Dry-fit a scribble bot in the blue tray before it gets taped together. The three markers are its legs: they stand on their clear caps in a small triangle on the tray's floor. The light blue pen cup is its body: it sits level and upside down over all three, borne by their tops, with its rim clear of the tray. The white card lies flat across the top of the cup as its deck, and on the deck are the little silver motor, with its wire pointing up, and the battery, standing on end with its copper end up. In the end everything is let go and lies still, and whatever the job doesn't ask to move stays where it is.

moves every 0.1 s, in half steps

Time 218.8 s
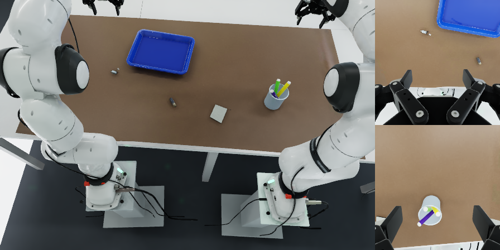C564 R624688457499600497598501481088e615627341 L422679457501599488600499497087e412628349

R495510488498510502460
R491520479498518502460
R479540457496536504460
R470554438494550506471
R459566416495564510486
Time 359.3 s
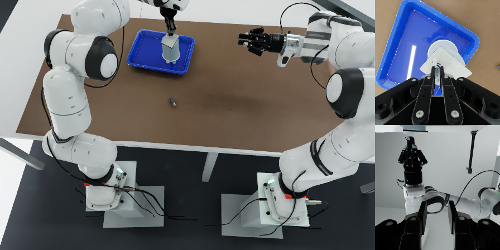C564 R553692445401500513487501401031e615626337 L482723481501600500529500404010e426642375

L496510496
L496506494
L496506494
L496506494
L496504494
L496502494
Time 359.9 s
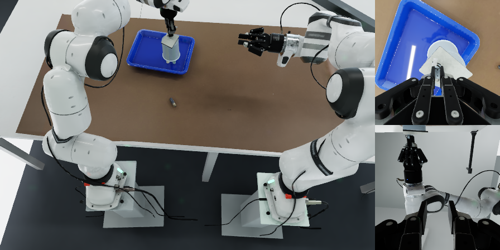C564 R553692445401500513487501401031e615626337 L482724481501600500529500404010e426642375

L496500496
L496498496
L496496496
L498494496
L498494496
L498496496
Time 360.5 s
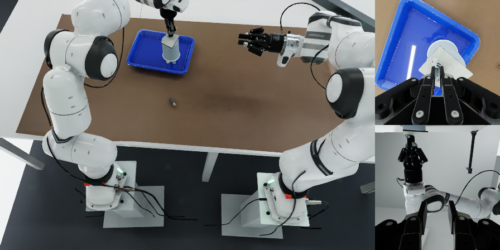C564 R553692445401500513487501401031e615626337 L481724481501600500529500404010e426642375

L498496496
hold
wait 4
L500504502
L500508502
L500506502
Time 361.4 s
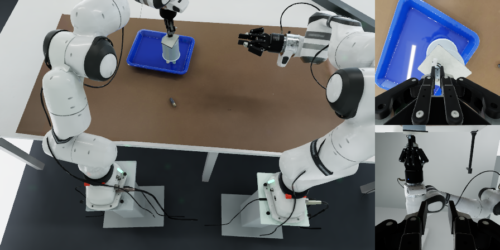C564 R553692445401500513487501401031e615626337 L481724480500600500528500404010e425641374

L502506502
L502504504
L502502504
L502502504
L502502504
L502502504
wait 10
L502502502500500500530
L502500502500500500530
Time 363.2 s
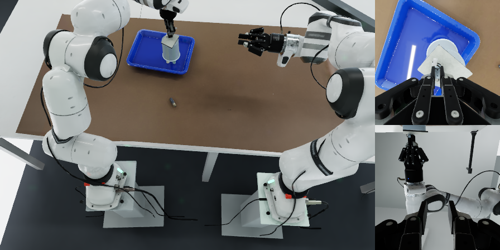C564 R553692445401500513487501401031e615626337 L481725480500600500528500404015e425641374

L500500502500500500530
L500498502500500500520
L500498502500500500507
hold
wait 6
L502478500
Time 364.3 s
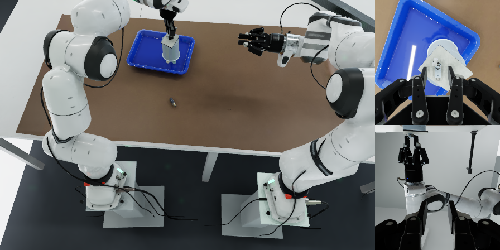C564 R553692445401500513487501401031e615626337 L481724481501600500529500404040e425641374

L502458500
L500434498
L500416494
L503410476500510504500
L505410458501522510500
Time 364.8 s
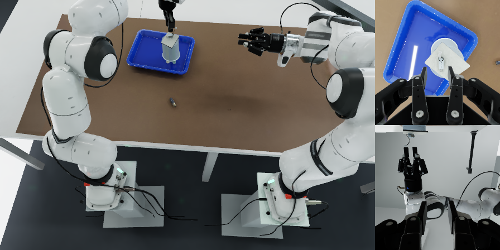C564 R553692445401500513487501401031e615626337 L481713482500600501526501404040e425641373

L512438403503540518500
L516466357505554524500
L516514323510562529500
L504556303510566531500
L494588302512568533500
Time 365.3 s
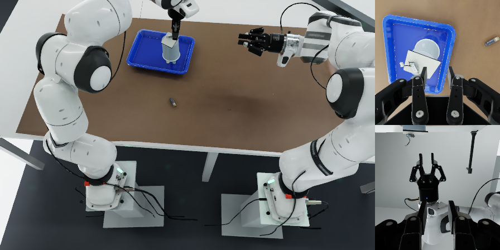C564 R553692445401500513487501401031e615626337 L489711461489599507491506401040e426634360

L485606307514568531500
L479618319514568531500
L476622327514568531500
L474626339514568531500
L477628347516568529500
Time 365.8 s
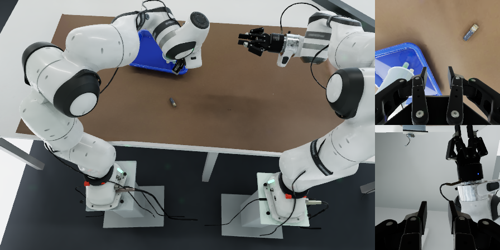C564 R553692445401500513487501401031e615626337 L493733432477595521448506415040e424628343

L478622361514564527500
L478612371514560525500
L478592391511550521500
L478576407511542517500
L478550433511528511500
